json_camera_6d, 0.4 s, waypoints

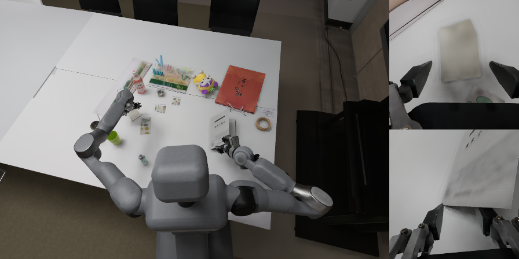R 157 100 1286, -27 -9 96, 94 -25 24, 48. L -436 -123 1467, -15 18 97, 85 -47 22, 87. Camera 1278, -2 -47 -88
{"right": {"position": [0.157, 0.100, 1.286], "rotation": [-0.220, -0.963, -0.154, 0.938, -0.253, 0.237], "gripper": 0.048}, "left": {"position": [-0.436, -0.123, 1.467], "rotation": [-0.499, -0.863, 0.080, 0.853, -0.473, 0.219], "gripper": 0.087}}

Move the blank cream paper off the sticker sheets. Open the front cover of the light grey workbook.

{"right": {"position": [0.113, 0.067, 1.258], "rotation": [-0.036, -0.999, 0.009, 0.999, -0.036, 0.034], "gripper": 0.005}, "left": {"position": [-0.357, -0.055, 1.426], "rotation": [-0.130, -0.982, 0.134, 0.991, -0.126, 0.038], "gripper": 0.088}}
